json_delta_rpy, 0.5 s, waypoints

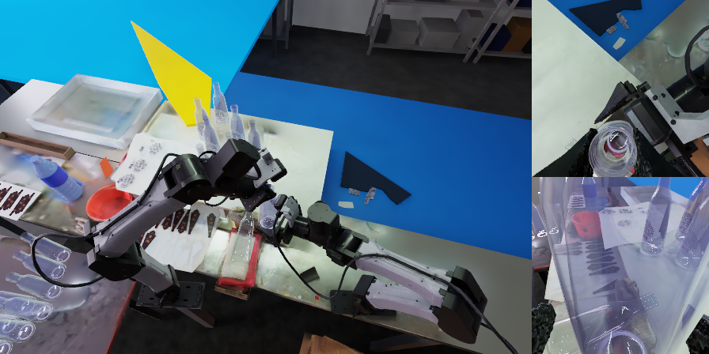R 182 2 236, 41 88 -26, 91 -42 0, 94. L 188 -5 362, 35 -59 -73, -86 -51 0, 28. Camera -180 -20 960, 57 4 -82, 5 -100 -1

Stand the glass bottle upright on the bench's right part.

{"right": {"position": {"x": 0.0, "y": 0.0, "z": 0.1}, "grip": 0.96}, "left": {"position": {"x": -1.3, "y": 2.5, "z": 3.0}, "rotation": {"roll": -0.5, "pitch": -0.1, "yaw": 0.0}, "grip": 0.00}}
